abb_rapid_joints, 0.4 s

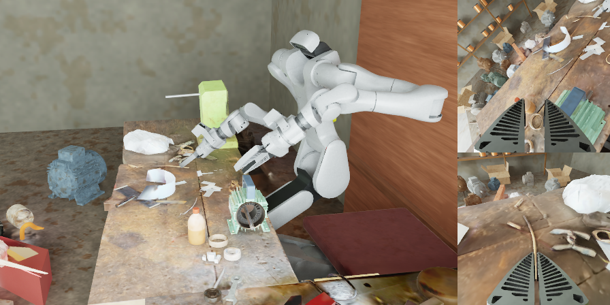R joints -104 8 5 -148 29 -58 -47, 396 -367 17, 61 -43 -67, -58 -82 0, 4. L joints 151 47 -81 -157 -33 30 -38, 362 271 235, 65 -37 -67, -75 -45 -48, 37. Camera 923 1685 844, -32 -88 -34, -94 34 0
T_ROB_R: MoveAbsJ [-103.5,7.6,5.4,-147.8,28.9,-58.4,-47.3], vmax, fine, tool0;
T_ROB_R: g_MoveTo 4.4;
T_ROB_L: MoveAbsJ [150.6,47.1,-81.1,-157.0,-33.2,29.7,-38.3], vmax, fine, tool0;
T_ROB_L: g_MoveTo 37.5;

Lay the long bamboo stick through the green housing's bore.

T_ROB_R: MoveAbsJ [-101.1,9.9,6.3,-152.5,30.7,-66.0,-50.4], vmax, fine, tool0;
T_ROB_R: g_MoveTo 2.1;
T_ROB_L: g_MoveTo 38.0;
